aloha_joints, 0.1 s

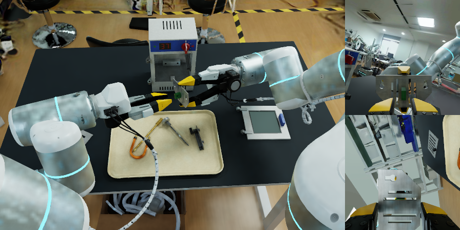R joints -104 44 -45 96 30 12 54, 653 -28 223, -33 94 5, -31 -6 -95, 60. L joints 62 87 44 134 22 78 9, 635 21 223, 36 -93 -4, -88 -35 32, 23. Camera 76 26 857, 62 -3 -79, -4 -100 1
[1.081, 1.514, 0.765, 2.332, 0.386, 1.359, 0.166, 0.17, -1.808, 0.773, -0.786, 1.669, 0.515, 0.209, 0.947, 0.43]

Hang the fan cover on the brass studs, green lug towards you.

[1.069, 1.484, 0.770, 2.327, 0.389, 1.383, 0.160, 0.16, -1.808, 0.773, -0.786, 1.669, 0.515, 0.209, 0.947, 0.14]
